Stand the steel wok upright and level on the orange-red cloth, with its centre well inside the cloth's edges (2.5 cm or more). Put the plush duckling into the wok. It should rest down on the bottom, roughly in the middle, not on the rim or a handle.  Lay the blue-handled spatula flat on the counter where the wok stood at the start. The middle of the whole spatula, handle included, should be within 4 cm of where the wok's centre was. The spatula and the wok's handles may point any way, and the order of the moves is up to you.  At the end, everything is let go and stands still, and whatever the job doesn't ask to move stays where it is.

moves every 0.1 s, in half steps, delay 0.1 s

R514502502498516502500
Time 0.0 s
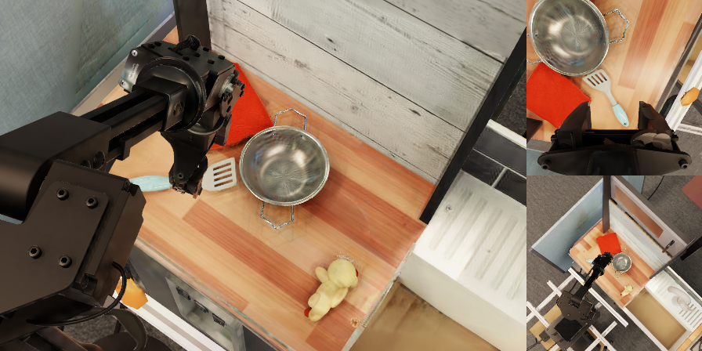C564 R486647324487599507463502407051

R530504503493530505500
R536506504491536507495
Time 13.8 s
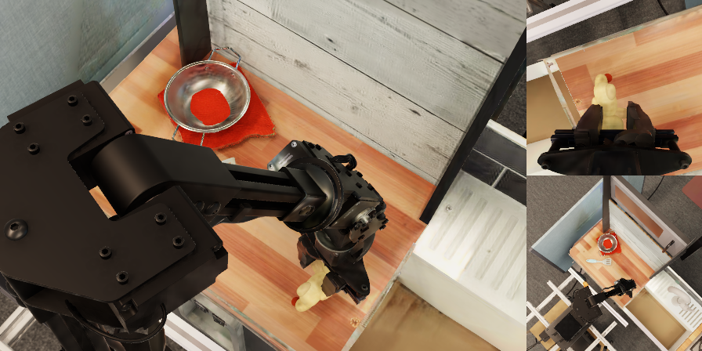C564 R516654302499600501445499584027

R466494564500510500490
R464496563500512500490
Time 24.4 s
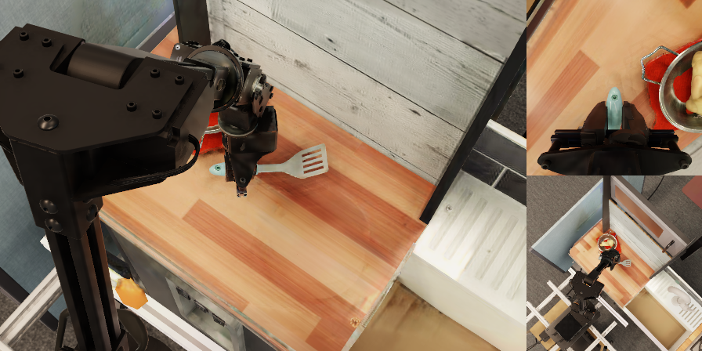C564 R496661329498600500490500600017

R514526502
R508520503
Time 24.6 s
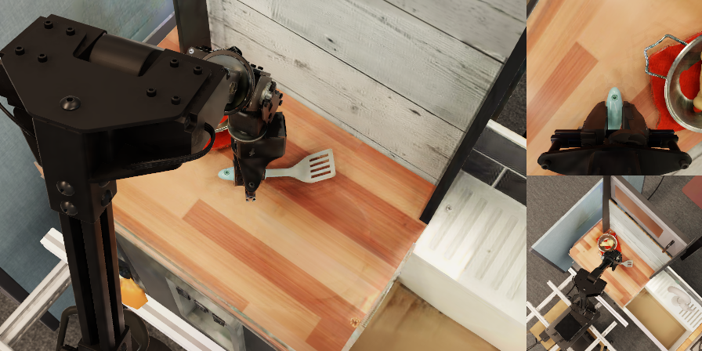C564 R497664329499600500491500600017

R504514503
R504514503
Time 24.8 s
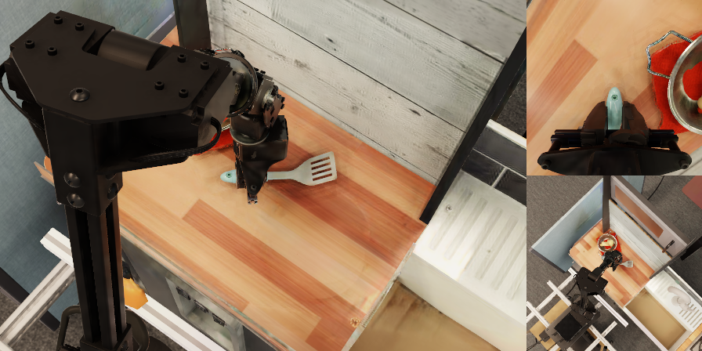C564 R498665329499600500491500600017

R506512503
R504512501
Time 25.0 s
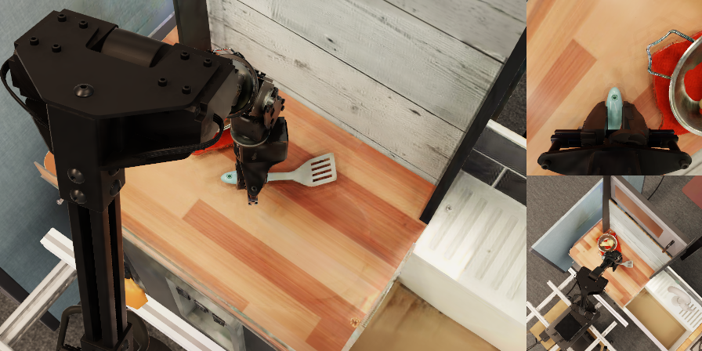C564 R498666329499600500491500600017

R504508501500500498516
R504506503500500498516
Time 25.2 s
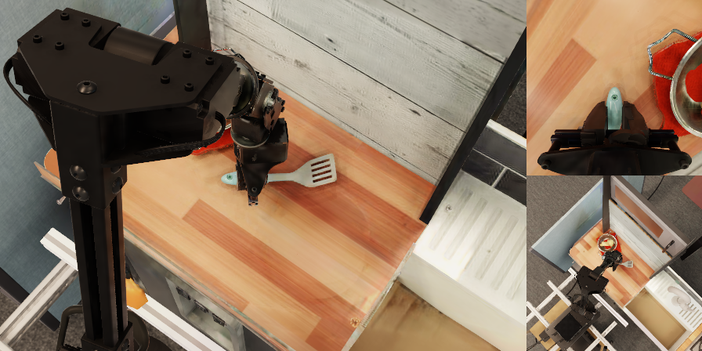C564 R498666329499600500491500600018

R502506502500500500513
R502506500
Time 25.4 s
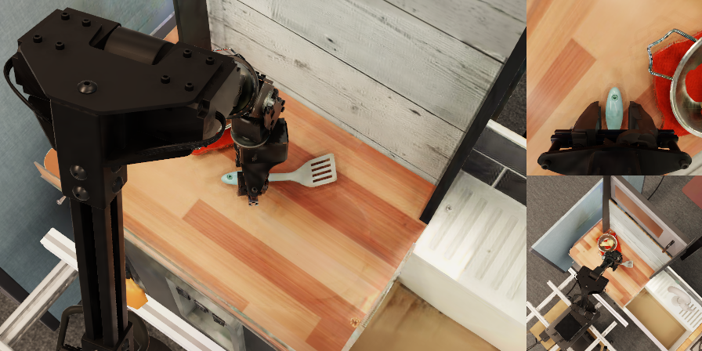C564 R498666329499600500491500600031

R502506500
R502506500
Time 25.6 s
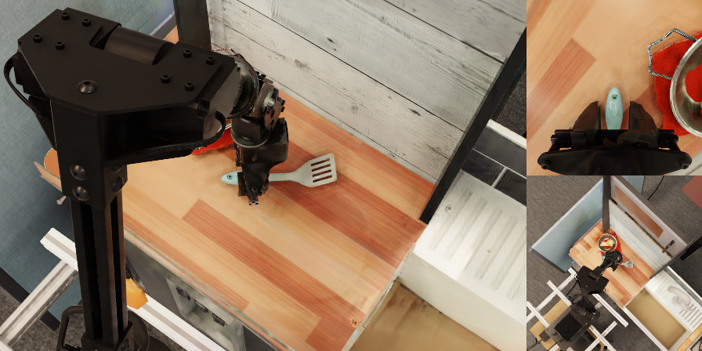C564 R498666330499600500491500600032

R504506501
R502488500
R502470500
R497446493
R493430491
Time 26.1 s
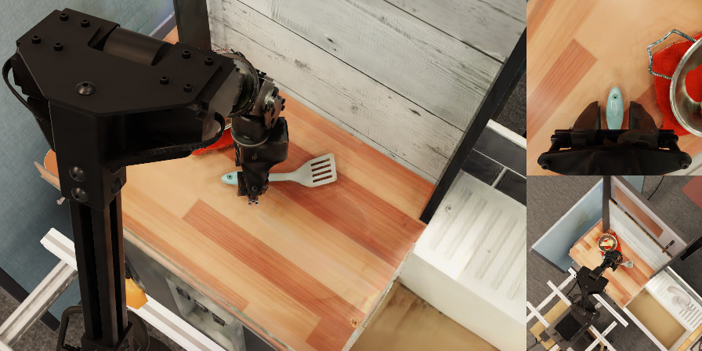C564 R498664329499600499490501600032

R488430484
R483438477
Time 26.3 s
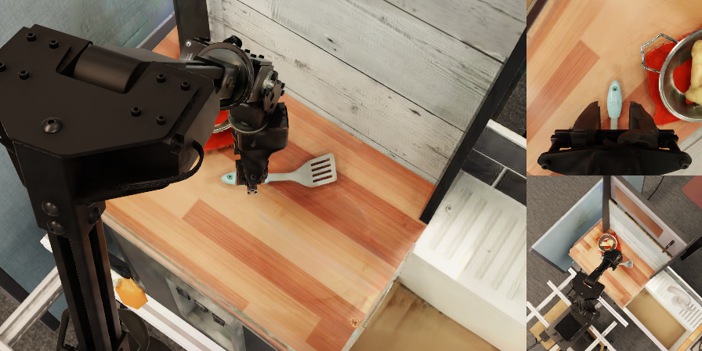C564 R497657329499600501490499600032

R489462480
R495484491
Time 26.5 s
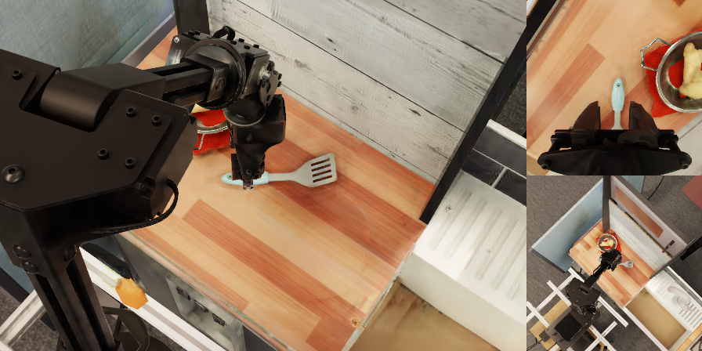C564 R497652328499600502491498600032

R497494493
R497496493
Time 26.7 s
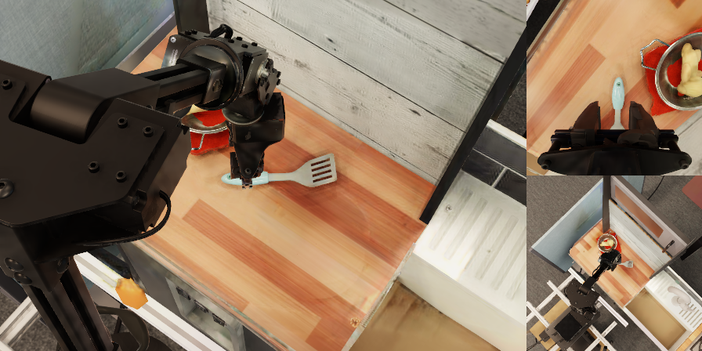C564 R497652328500600502491498600032

R497496493
R497496493
R499496496
